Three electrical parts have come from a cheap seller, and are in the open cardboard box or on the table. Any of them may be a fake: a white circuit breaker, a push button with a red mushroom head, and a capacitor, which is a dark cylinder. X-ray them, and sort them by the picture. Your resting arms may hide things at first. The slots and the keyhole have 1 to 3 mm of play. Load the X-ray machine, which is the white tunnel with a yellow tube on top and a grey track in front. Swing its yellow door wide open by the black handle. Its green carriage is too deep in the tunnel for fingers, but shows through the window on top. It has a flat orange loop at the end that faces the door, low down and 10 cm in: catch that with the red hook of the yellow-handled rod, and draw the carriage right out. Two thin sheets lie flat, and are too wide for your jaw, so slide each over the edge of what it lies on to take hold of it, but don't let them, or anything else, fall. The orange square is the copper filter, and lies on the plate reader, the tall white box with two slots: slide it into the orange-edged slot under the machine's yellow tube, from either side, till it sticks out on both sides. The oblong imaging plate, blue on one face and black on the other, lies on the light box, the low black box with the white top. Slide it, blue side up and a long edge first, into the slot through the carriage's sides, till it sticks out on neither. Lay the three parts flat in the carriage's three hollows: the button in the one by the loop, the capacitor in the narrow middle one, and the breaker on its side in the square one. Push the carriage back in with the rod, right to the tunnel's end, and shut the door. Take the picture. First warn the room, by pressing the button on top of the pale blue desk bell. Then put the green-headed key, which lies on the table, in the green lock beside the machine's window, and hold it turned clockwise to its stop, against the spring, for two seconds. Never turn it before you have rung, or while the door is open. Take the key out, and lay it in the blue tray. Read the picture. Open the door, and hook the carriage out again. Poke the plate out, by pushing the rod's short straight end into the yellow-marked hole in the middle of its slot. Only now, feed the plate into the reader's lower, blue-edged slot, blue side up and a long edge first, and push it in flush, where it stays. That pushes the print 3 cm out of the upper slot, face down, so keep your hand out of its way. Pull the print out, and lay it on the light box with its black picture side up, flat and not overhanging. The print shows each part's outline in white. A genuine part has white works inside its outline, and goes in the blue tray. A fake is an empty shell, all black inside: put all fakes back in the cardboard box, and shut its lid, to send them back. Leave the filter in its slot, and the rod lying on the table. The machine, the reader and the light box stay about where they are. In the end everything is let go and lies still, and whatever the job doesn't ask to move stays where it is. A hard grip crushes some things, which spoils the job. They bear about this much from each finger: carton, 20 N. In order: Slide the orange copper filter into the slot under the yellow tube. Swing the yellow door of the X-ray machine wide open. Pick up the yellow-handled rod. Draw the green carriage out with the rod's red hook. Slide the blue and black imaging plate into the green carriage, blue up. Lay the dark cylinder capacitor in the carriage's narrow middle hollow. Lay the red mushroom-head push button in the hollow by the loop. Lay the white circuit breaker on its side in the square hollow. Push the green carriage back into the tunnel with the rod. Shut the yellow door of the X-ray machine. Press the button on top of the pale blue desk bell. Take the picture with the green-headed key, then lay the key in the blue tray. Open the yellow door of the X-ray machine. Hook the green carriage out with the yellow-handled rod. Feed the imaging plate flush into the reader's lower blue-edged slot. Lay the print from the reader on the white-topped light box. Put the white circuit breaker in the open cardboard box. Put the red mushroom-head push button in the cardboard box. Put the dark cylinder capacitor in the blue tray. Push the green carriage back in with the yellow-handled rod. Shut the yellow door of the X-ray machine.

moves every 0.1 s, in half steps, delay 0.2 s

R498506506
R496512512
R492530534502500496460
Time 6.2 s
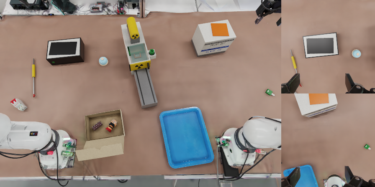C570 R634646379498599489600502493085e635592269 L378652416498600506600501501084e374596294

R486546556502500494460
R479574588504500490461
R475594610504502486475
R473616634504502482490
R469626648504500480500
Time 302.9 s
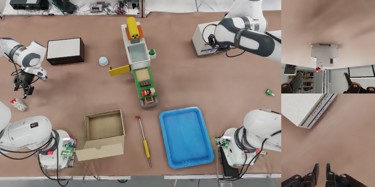C570 R602703386500600500579500439015e622594276 L309742334447552433578500438070e359607314

L494514488504512498500
L498510494506506498500
L498506500506502498500
L498504504506502500500
L494508502506502500500
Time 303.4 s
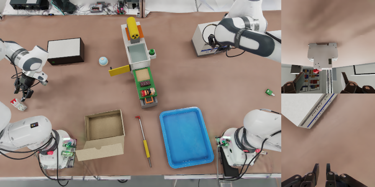C570 R602703386500600500579500439015e622594276 L308743331443551435574498433070e359607314

L492510500506502500500
L488514492506500500500
L482518484
L478522480
L476524476
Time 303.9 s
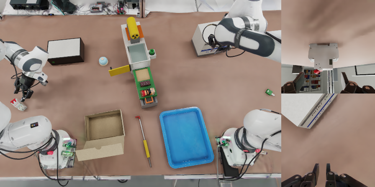C570 R602703386500600500579500439015e622594276 L307744331442551437573499432070e358607313

L476526478
L478526480
L480526484
L482526484
L484526486
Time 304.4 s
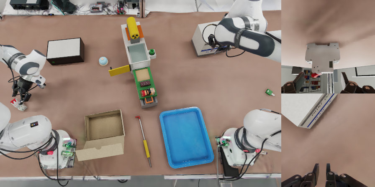C570 R602703386500600500579500439015e622594276 L304746327442552437573499432070e357607313

L484528488
L486526490
L488524494
L490524496
L492522498
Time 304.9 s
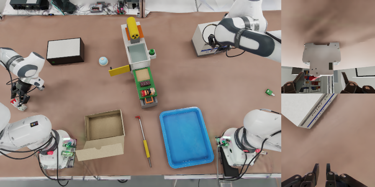C570 R602703386500600500579500439015e622594276 L302747324442552437573499432070e356607312

L494522500
L494522500
L494520502
L494518500
L496514502
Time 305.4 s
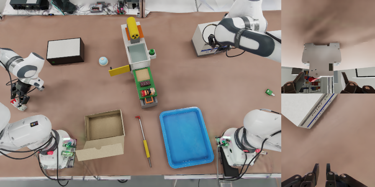C570 R602703386500600500579500439015e622594276 L301748324442553437573500432070e356607313

L496510504
L498504508500500500460
L498500508500500500460
L498498508500500500460
L500496504500500500460
